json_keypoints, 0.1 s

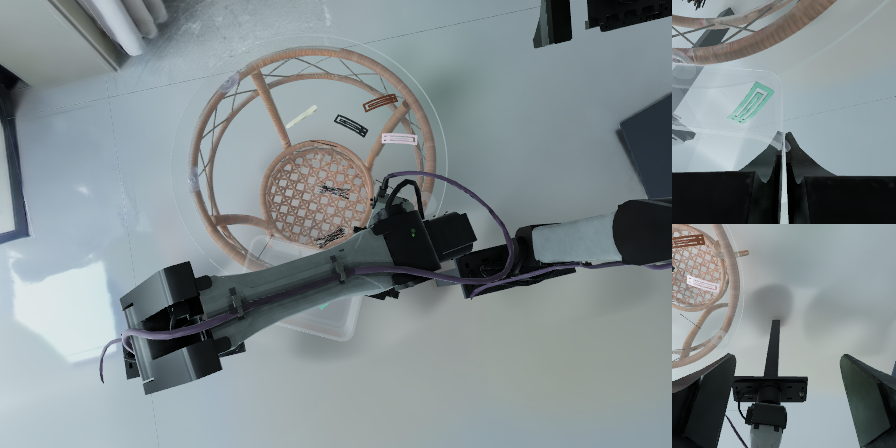R 275 -347 305, 44 -1 -90, 2 -100 1, 87. L 24 -18 97, 6 10 -99, -45 -88 -12, 2. Camera 9 27 784, 18 -4 -98, -23 -97 0
{"right": {"points": [223.0, -346.7, 412.7, 274.5, -293.8, 304.0, 276.2, -400.8, 305.4]}, "left": {"points": [16.6, -29.7, 216.0, 18.7, -27.4, 95.5, 28.6, -7.9, 98.1]}}

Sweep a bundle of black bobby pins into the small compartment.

{"right": {"points": [224.9, -309.0, 391.0, 289.2, -264.1, 285.8, 278.9, -369.9, 288.1]}, "left": {"points": [-65.8, -34.2, 215.4, -58.6, -27.6, 95.4, -43.5, -14.9, 98.7]}}
